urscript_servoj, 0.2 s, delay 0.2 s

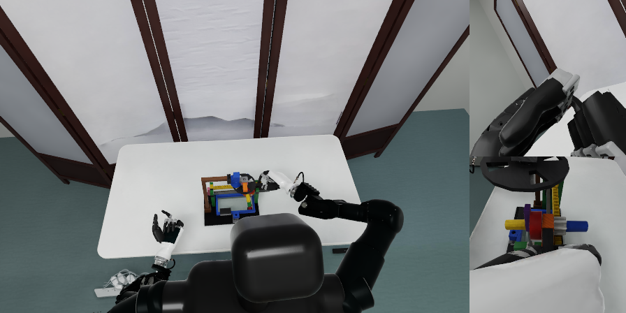R joints 79 -38 -15 96 -41 -26 -8, 458 -73 158, -1 83 -56, 100 4 5, 14, tips -18 143 184, -14 176 188, -25 143 149, -46 148 144, -68 151 138. L joints 18 41 -51 -104 -72 -39 5, 345 326 166, 75 56 34, 66 -60 -46, 26, tips 45 118 189, 45 184 194, 49 130 149, 69 134 140, 89 138 129. Camera -104 41 1182, 57 -2 -82, -4 -100 -1
servoj([1.3736, -0.6670, -0.2685, 1.6770, -0.7072, -0.4487, -0.1389]) # right
rq_move(218) # right
set_thumb([-0.018, 0.143, 0.184]) # right
set_index([-0.014, 0.176, 0.188]) # right
set_middle([-0.025, 0.143, 0.149]) # right
set_ring([-0.046, 0.148, 0.144]) # right
set_little([-0.068, 0.151, 0.138]) # right
servoj([0.3141, 0.7230, -0.8818, -1.8216, -1.2543, -0.6737, 0.0828]) # left
rq_move(187) # left
set_thumb([0.045, 0.118, 0.189]) # left
set_index([0.045, 0.184, 0.194]) # left
set_middle([0.049, 0.130, 0.149]) # left
set_ring([0.069, 0.134, 0.140]) # left
set_little([0.089, 0.138, 0.129]) # left

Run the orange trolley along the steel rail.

servoj([1.3743, -0.6675, -0.2698, 1.6753, -0.7083, -0.4422, -0.1302]) # right
rq_move(184) # right
set_thumb([-0.018, 0.142, 0.184]) # right
set_index([-0.014, 0.178, 0.188]) # right
rq_move(175) # left
set_index([0.045, 0.183, 0.194]) # left
set_middle([0.049, 0.130, 0.148]) # left
